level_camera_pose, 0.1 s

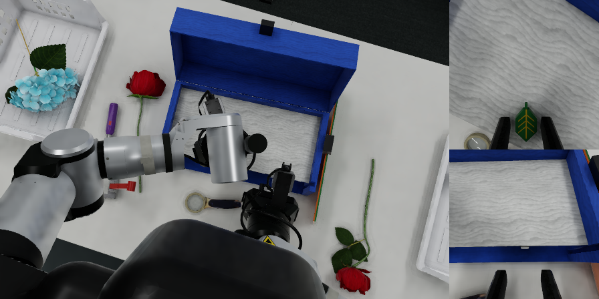R 107 984 95, 15 75 65, 98 0 -22, 38. L -10 980 199, -6 98 20, 95 0 30, 34. Camera 1071, 0 98 19, 100 0 0
R527746274515575565598500478038 L497745300494598520595500530034

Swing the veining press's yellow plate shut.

L498745300494598520595500530036
